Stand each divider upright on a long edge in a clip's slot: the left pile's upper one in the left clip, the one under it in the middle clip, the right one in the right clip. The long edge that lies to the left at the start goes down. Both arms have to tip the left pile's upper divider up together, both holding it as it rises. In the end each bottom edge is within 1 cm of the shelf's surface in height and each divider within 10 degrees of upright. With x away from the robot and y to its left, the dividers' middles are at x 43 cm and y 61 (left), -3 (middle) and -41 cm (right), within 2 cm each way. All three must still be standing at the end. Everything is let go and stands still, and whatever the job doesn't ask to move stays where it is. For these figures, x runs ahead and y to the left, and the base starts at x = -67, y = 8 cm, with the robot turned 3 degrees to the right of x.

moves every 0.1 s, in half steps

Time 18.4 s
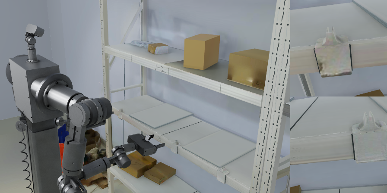C520 R521726686577513562560516422096e404732583 L436725805581509557556513418096e297736777 E500530

R492504519507498507500e488496521 L507500497509500504500
R491504523507498507500 L511502495510500507500
R490504525509498509500 L512502494511502505500e514500515
R490504525509498509500 L511502495511502505500e512502518
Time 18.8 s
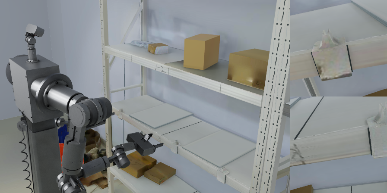C520 R519728691575514564560525424096e402731588 L438726804581508558555522419096e299737778 E500530

R490504525509498509500 L512502497511502505500
R488504523507498510500 L512502494511502505500
R488504523507498510500 L511502495511502505500
R490504525509498509500 L512502497511502505500
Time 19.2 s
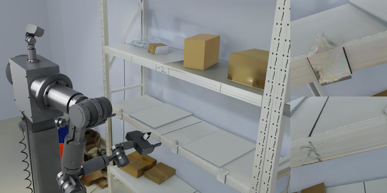C520 R517729696573516566559533427096e402731591 L440726803582506557553531421096e301737780 E500530

R490504525509498509500 L513502495510502507500
R490504525509498509500 L512502494510500507500
R489506526510498510500 L512502494511500505500
R490504525509498509500 L511502495511502505500
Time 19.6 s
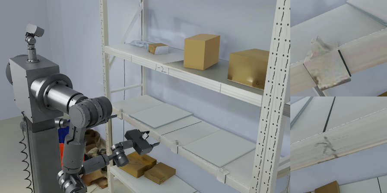C520 R514730701571516568558542430096e402731594 L443727802582506557550540423096e304736780 E500530

R490504525509498509500 L511502495511502505500
R490504525509496509500 L511502495513502507500
R490504525509496509500 L511502495513502507500
R490504525509498509500 L513502495511502505500
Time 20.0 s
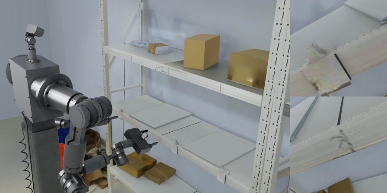C520 R512731707568516571556551434096e403731596 L445728801583505556547549426096e306736781 E500530

R489504526509498509500 L513502495511502505500
R490504525509498509500 L511502495511500505500
R490504525509498509500 L511502495510500507500
R490504525509498509500 L512502494510502507500
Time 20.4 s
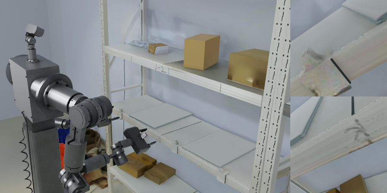C520 R510732712566516573553558439096e403731598 L448728800583504556544557430096e308736781 E500530

R490504525507498510500 L512502497511502505500e513498512
R490504525507498510500 L512502497511502505500
R490504525509498509500 L512502494513502507500
R488504523509498509500e513504499 L511502495511502505500
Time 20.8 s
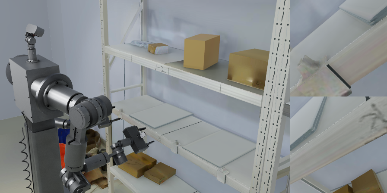C520 R507733717564516575550566444096e404731601 L450729799584503555540564435096e311736782 E500530

R490504525509496509500 L511502495511502505500
R490504525509496509500 L511502495511502505500
R490504525509498509500e503500512 L513502495511502505500
R490504525509498509500 L513502495513500507500
